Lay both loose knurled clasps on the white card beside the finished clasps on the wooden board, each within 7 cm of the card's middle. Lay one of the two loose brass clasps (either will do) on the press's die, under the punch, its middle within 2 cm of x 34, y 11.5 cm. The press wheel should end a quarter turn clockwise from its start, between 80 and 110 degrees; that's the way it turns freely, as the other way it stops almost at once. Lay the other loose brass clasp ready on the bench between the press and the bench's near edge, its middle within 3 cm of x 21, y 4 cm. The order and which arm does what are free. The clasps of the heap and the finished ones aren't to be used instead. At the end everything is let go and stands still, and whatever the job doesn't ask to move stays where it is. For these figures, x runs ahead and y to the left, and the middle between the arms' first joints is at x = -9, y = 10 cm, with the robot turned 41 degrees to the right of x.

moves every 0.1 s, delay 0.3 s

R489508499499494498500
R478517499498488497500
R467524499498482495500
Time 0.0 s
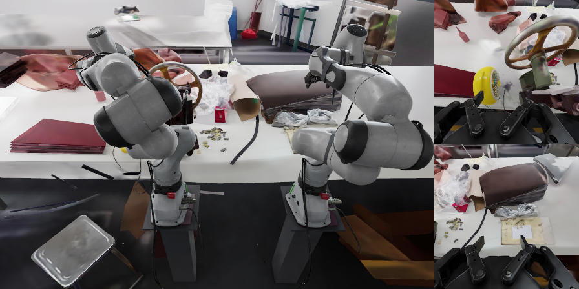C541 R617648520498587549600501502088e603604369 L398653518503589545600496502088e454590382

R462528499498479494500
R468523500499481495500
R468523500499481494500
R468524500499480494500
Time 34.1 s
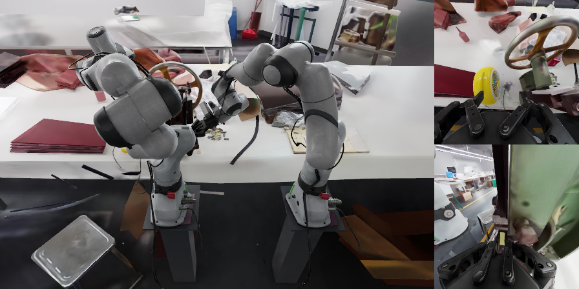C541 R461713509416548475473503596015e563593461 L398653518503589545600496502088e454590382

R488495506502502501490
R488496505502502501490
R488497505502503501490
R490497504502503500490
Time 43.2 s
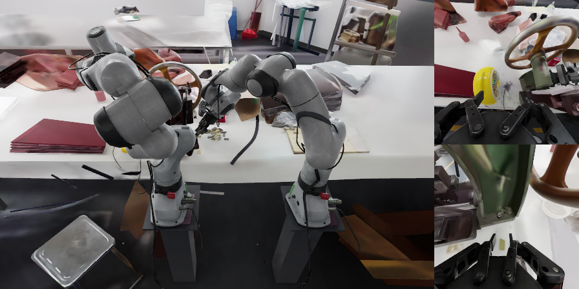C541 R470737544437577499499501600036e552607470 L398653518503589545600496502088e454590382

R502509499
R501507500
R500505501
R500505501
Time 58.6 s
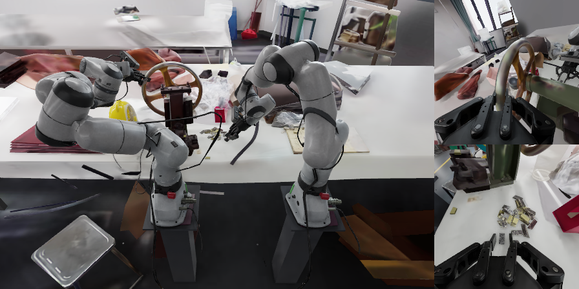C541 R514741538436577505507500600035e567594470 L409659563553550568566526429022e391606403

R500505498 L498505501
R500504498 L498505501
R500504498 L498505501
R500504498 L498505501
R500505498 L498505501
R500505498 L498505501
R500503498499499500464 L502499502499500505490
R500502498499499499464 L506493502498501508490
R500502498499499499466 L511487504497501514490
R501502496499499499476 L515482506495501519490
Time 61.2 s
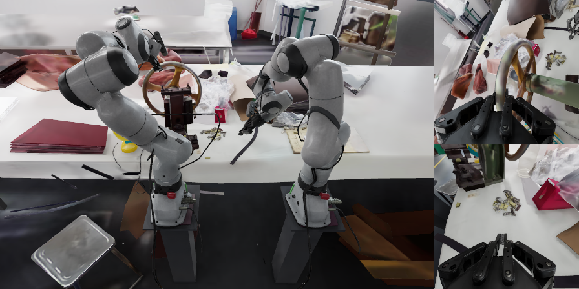C541 R536732540437577513520500598012e580586465 L426647568519580558538548421022e421582413

R540487488500504500490 L512497503495497510490
R541487488500504500490 L513497503495497511490
R546487487500505501490 L515497504495497513490
R536488488500504501490 L512498503496497510490
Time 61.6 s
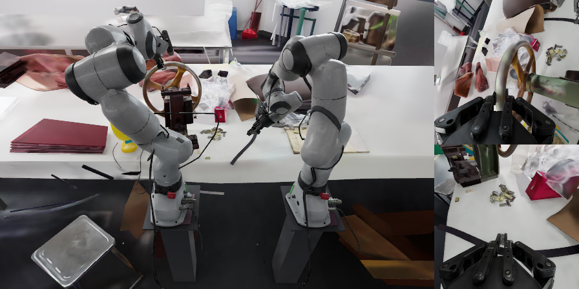C541 R548732539438577517526500597012e585584464 L430646569510583555532550419022e426580415

R537487487500504501490 L512499503496497510490
R538487487500504502490 L512499503496496511490
R543488487500505502490 L514499503496496513490
R533488488500504502490 L511499503496496511490
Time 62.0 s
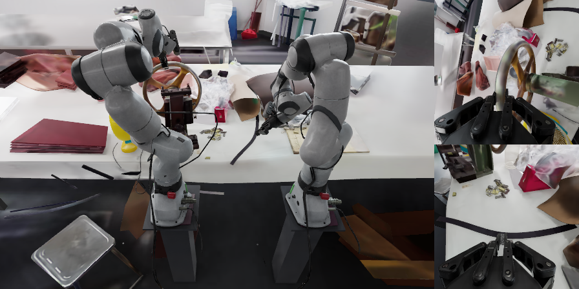C541 R560732539441578520532499595012e589583463 L433645570502585553526551418022e430578417

R534487487500504503490 L512500503496496511490
R535487487500504503490 L512500503496496511490
R540488487500505503490 L514501503496496513490
R530488488500504503490 L510500502497496510490
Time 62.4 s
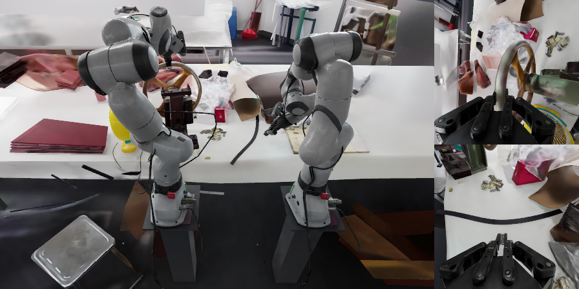C541 R572732538443578524538499593012e594582463 L437645571493586550519551416022e434577420

R531488488500504504490 L511501502497496511490
R533488488500504503490 L511501502497496511490
R539489488500505503490 L513502503497496513490
R529489488501504503490 L510501502498496510490
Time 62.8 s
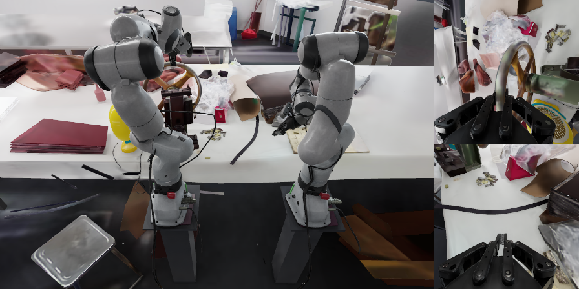C541 R584732538444578528543499590012e598581462 L441646572484586548513550414022e437576423

R530489488501504504490 L510502502498496511490
R531489488501504504490 L511503502498496511490
R537489488500505503490 L513503503498496513490
R528490490500504503490 L510503502498496511490
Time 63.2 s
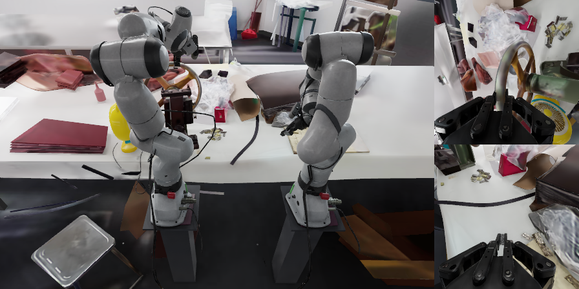C541 R596731537446579531549499587012e601581462 L445646573476586546507549413022e440575426

R529490490500504503490 L510503502498496511490
R531490491500504503490 L511504502498496512490
R538491492501505503490 L512505502498496513490
R530491494501504503490 L509503502499496511490
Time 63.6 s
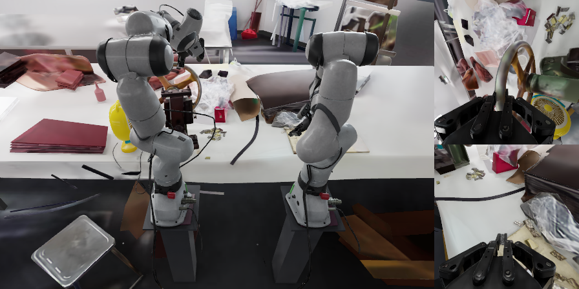C541 R607731536448578534554499584013e604580462 L449648574467584544501547411022e443575430

R532492494500505503490 L509504502499496511490
R535494494500505502490 L510505502499496512490
R541496494499505502490 L512506502499496513490
R532497494499503502490 L509504502500496511490
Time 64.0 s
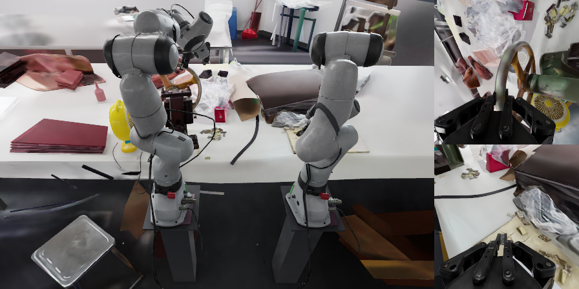C541 R618730535450578538559499581013e607580461 L453649575459581542495544410022e446575434

R534498494499503502490e511503504 L508505501500496511490
R536499494498504501490e512503506 L508505501500496510490
R542498494498505502490 L509505501500496511490
R531498495499504502490 L506504501500496509490
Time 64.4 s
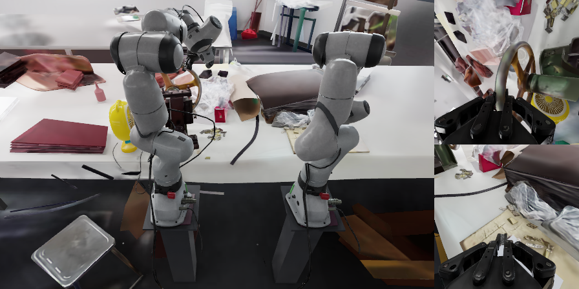C541 R629729535452577542564498577013e610581462 L456651576451577540490541409022e450575438

R532499495498504502490 L506504501501496509490
R534501495498504502490 L506504501501496508490
R533502495498504501490 L505503501501496508490
R532507495498504501490 L505503501501496508490
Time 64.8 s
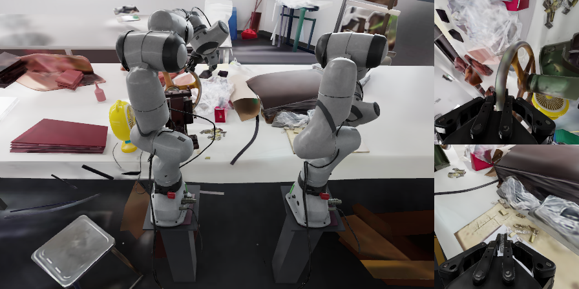C541 R641728534454577545569498572013e613582465 L458653576444574539486538408022e452575441

R528512495498505502490 L504503501501496507490
R518517496499504502490 L503501500502496505490
R510520498499503501490 L501500500502496504490
R503519500 L500498500503496502490
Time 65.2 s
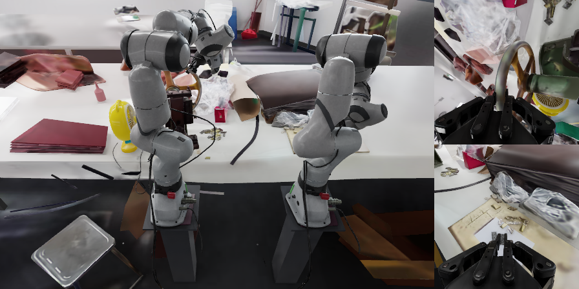C541 R651730533457577547573498569013e615585469 L460655577440571538483535408022e454576444

R499516501 L499498500503496502490
R499510502 L499498500503496502490
R500505502e505504504 L499498500503496502490
R501501502e506501500 L499498500503496501490
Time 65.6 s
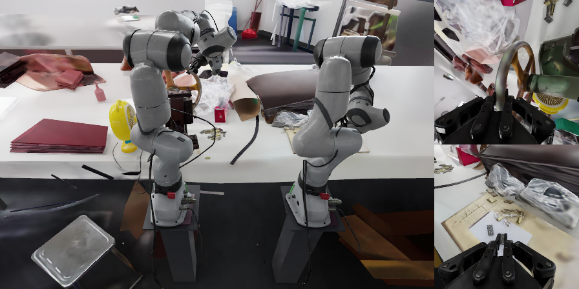C541 R655735532458577548575499566013e616588475 L461655577438569537482534408022e455576446

R501498502 L499498500503496501490
R501496501 L499498500503496501490
R500496501 L499498500503496501490
R499496501501501501515 L499498500503496501527
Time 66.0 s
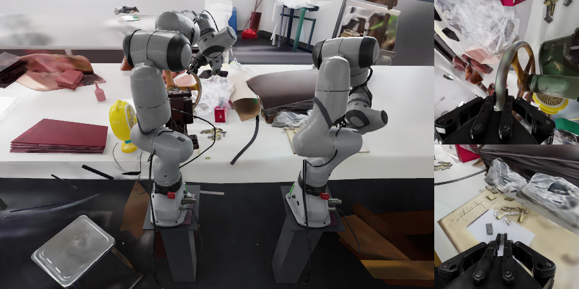C541 R655738532458578547574500567013e616590478 L461655577438569537482534408022e455576446

R499496501501501501515 L499498500503496501527
R499496501501501501515 L499497500503497501527
R499496501501501501507 L495496499501499503518
R500486499 L500487494499500503509
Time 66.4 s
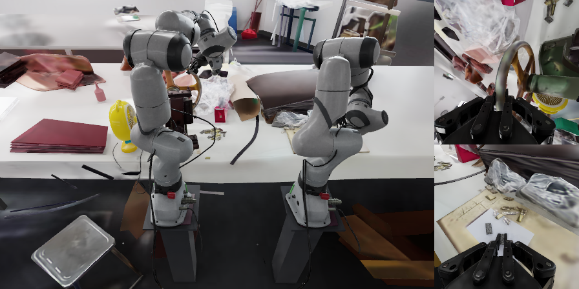C541 R655738532458577547575500567016e616590478 L461655577438569537484535408026e455576446

R501476497 L507478489
R508463489 L515470485
R514451480 L519466481
R513453479 L514472481
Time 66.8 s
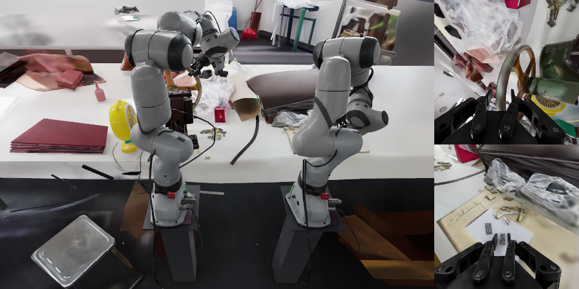C541 R655738532458577548575500566027e617590477 L464655576437568538486538408049e456576446

R506460482 L506479484
R498470486 L499486487497500500500
R493480487 L495491490496500500500
R493485489 L494494490496500500500
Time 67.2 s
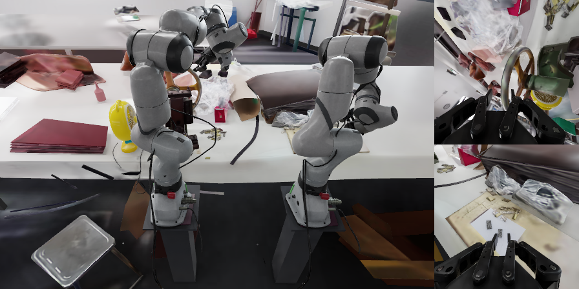C541 R662729529459577548574498567027e618586470 L472647574436566539485539409050e457576445

R494487489497501501500 L493495491496500500500
R496487489 L493496492496500500500
R497487489 L493496492496501500500
R496488491 L493496492496501500500
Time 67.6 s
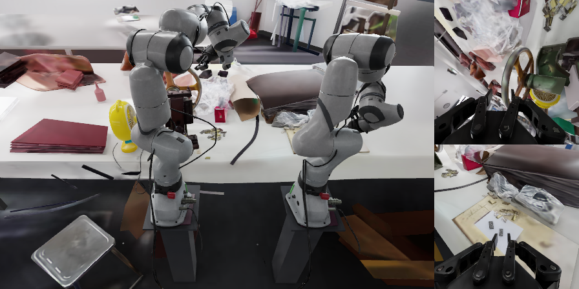C541 R663724527458576549575498567027e619583463 L473645573436566539485539409050e457576444

R494490492 L493497492496501500500
R493492493 L493497492496501500500
R492494494 L492497493496501500500
R492495494 L492497493496501500500
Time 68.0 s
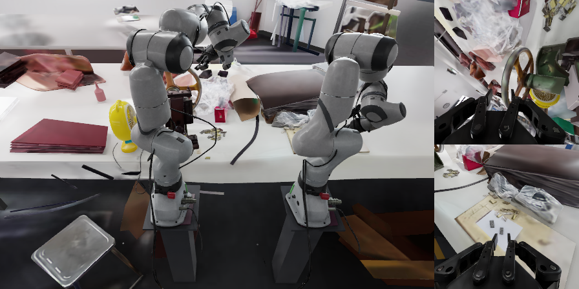C541 R664722526458577549574498567027e619582461 L473645572436566539486539409050e457576444

R493495494 L492496493496501500500
R493495494 L492496493496501500500
R493495494 L492497493496501500500
R493495494 L492497493496501500500
R493495494 L492497493496501500500
R493494496 L492497493496501500500
R495495498 L492497493496501500500
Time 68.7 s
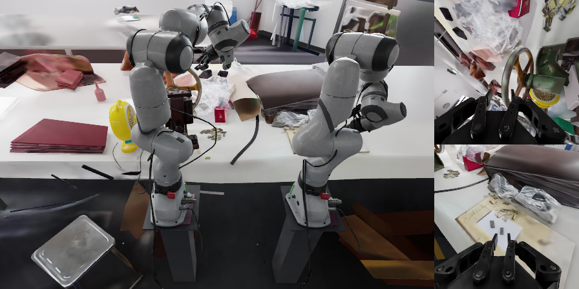C541 R664721525458577549575498567027e619581460 L473645572436566539486539409050e457576444

R497496499 L492496493496501500500
L493497495
L494498497
L496500498
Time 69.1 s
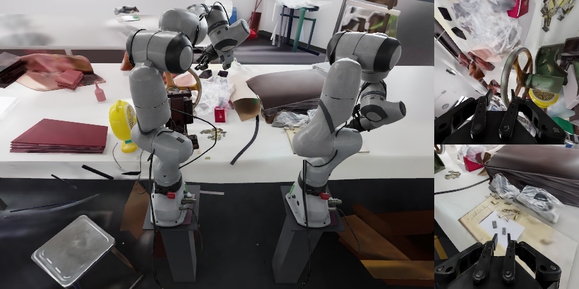C541 R662720524458577548575500566027e619580457 L473644572436567538486538409050e457576444

L496502499
L497502499
L497502499
L497502499
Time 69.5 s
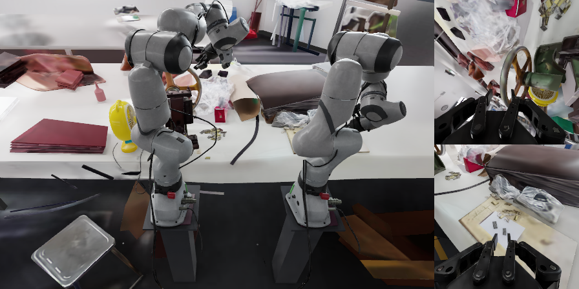C541 R662720524458577548575500566027e619580456 L472643571436567537486537408050e456576443

L497502499
L497502499
L497502499
L498501499
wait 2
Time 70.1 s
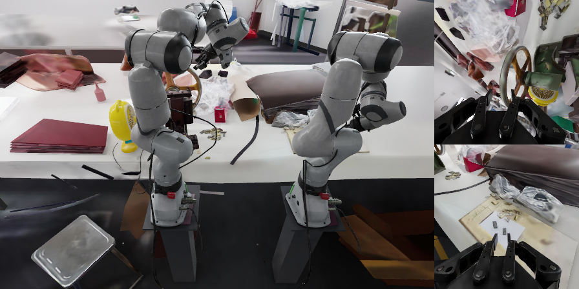C541 R662720524458577548575500566027e619580456 L471643571436568537485536408050e456576443

hold
hold
hold
hold
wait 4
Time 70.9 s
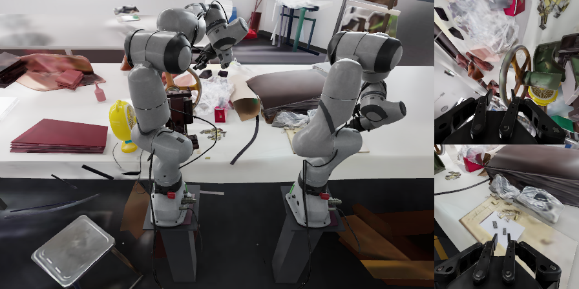C541 R662720524458577548575500566027e619580456 L471644570436568536485536408050e456576443

hold
hold
hold
hold
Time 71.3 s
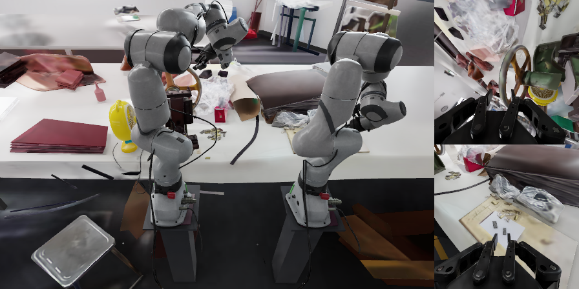C541 R662720524458577548575500566027e619580456 L471644570436568536485536408050e456576442

done
